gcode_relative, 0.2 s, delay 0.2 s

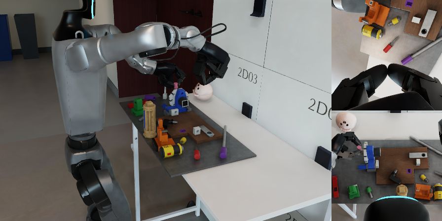R 333 -164 222, -23 -6 -97, 94 26 -24, 0, tips -13 83 122, -12 91 121, -50 44 58. L 375 148 112, 5 -85 -53, 99 -1 11, 13, tips 7 74 121, 9 94 127, 46 41 54. Camera -90 -920 514, 34 85 -40, 93 -37 1

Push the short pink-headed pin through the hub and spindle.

T2 G91 G1 X0.7 Y2.2 Z-0.4 A0.0 B0.0 C0.0 S0.0
